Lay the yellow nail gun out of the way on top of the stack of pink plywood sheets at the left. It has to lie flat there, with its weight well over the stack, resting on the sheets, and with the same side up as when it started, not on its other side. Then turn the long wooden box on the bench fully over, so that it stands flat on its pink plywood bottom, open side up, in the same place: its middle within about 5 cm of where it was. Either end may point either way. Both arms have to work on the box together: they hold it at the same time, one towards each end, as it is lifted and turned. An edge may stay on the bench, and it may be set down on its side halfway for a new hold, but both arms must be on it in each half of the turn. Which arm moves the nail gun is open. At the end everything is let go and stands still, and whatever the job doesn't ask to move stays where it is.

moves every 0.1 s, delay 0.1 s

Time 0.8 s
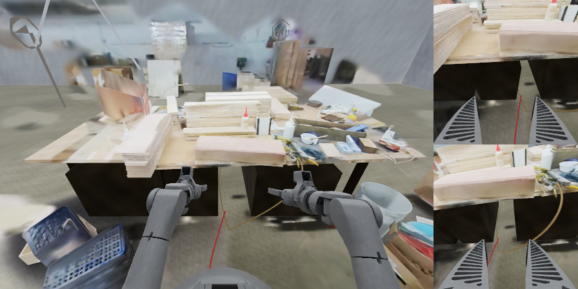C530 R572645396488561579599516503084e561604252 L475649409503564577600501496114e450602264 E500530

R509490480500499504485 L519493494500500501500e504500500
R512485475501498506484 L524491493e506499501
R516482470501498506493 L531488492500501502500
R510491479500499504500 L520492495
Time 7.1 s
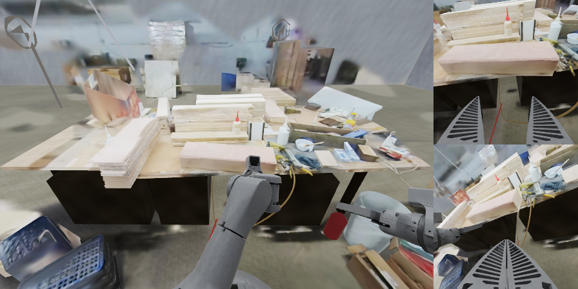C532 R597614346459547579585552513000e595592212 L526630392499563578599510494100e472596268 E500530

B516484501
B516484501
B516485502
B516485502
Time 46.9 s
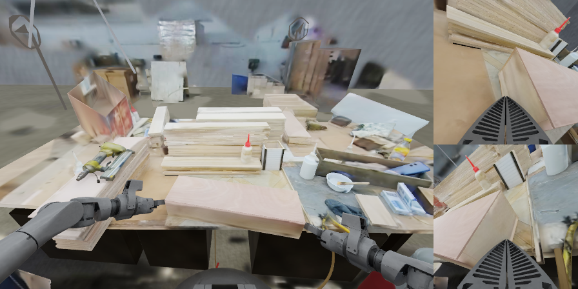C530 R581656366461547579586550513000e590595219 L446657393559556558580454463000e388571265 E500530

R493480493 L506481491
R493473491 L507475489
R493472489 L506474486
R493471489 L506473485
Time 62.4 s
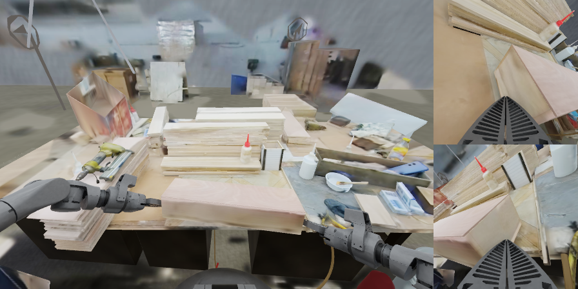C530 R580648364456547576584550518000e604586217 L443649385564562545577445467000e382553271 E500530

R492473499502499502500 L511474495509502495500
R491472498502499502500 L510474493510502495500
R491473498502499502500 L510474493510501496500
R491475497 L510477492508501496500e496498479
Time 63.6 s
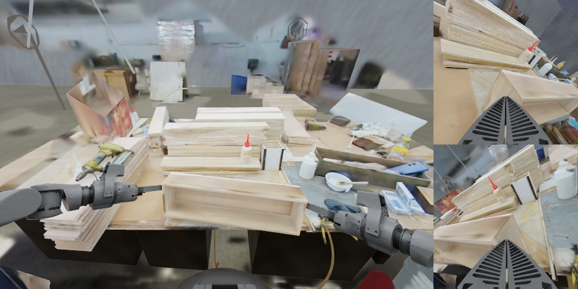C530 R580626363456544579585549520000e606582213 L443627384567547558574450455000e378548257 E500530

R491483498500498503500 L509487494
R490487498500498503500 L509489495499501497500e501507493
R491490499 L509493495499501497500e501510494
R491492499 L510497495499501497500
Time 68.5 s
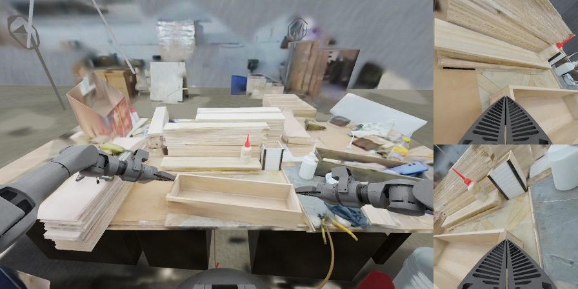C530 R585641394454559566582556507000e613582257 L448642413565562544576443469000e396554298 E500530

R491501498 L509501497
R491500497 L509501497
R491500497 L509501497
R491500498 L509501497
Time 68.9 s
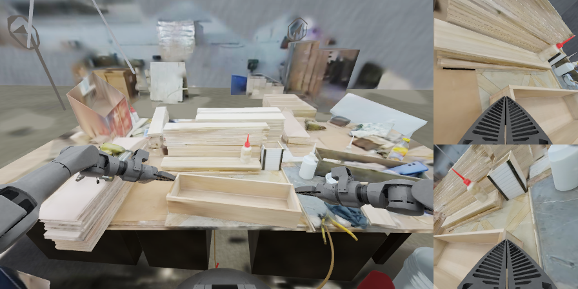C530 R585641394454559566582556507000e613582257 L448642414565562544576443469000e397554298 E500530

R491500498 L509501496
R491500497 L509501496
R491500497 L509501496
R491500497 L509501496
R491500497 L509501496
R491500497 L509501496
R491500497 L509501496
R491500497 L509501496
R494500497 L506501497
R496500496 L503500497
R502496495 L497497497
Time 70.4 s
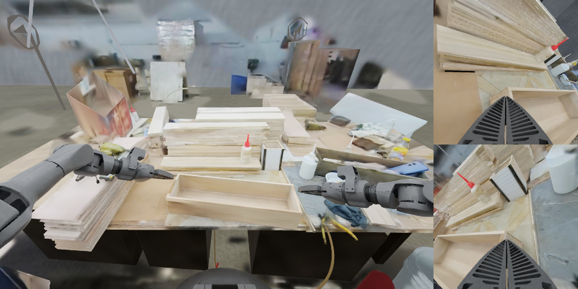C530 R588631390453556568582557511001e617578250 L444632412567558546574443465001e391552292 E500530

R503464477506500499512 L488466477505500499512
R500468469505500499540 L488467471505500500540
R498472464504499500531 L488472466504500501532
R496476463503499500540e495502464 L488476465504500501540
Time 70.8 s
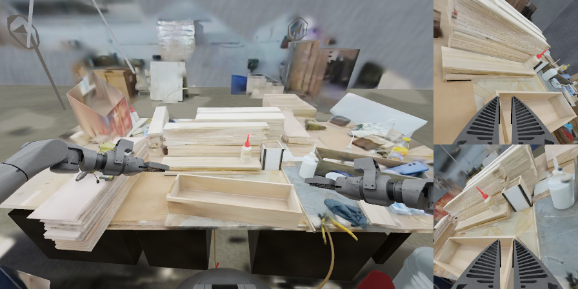C530 R590616382454550573583554515039e618576239 L441618404568553551573444461039e384550279 E500530

R496478464502500500533e492504467 L489479466504500500534
R498485473501500500533 L492489472502501500534e491493469
R498491481501500500519 L494496479500501501519e495500479
R498494491500500500508 L499502487499500500508
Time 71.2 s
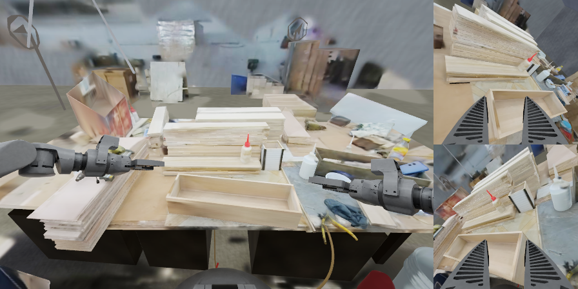C530 R589609371454548574583553517083e617577229 L437609394568550554573447457083e379546267 E500530

R498497496 L501505493
R500498499 L501503497
R500497500 L501498500
R500497500 L501498501
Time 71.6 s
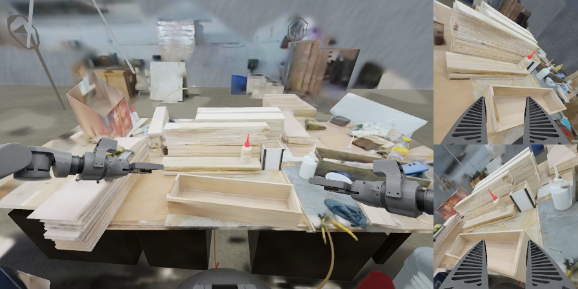C530 R589609371454549574583553517083e617577228 L437610393568551553573446458083e378546265 E500530

R500497500 L501498501
L501498501
L501498501
hold
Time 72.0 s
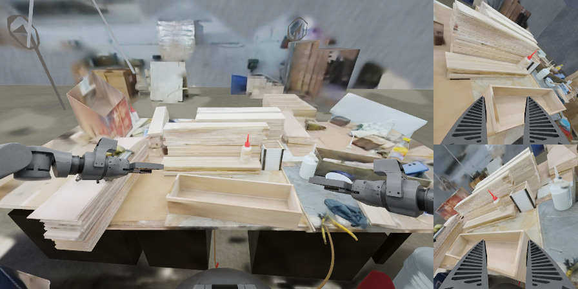C530 R589608371454549574583553517083e617576228 L437610393568551553573446458083e378546265 E500530

hold
hold
hold
hold
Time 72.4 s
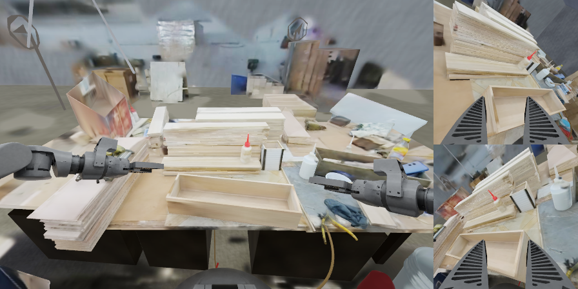C530 R589608371454549574583553517083e617576228 L437610393568550553573446458083e378546265 E500530

hold
hold
hold
hold
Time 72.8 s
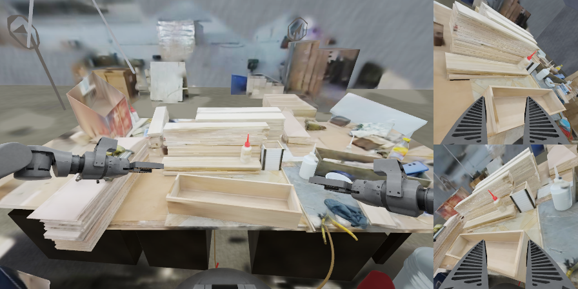C530 R589608371454549574583553517083e617576228 L437610393568550553573446458083e378546265 E500530

hold
hold
hold
hold
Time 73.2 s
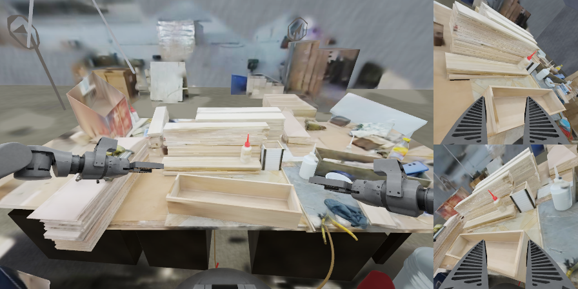C530 R589608371454549574583553517083e617576228 L437610393568550553573446458083e378546265 E500530

done
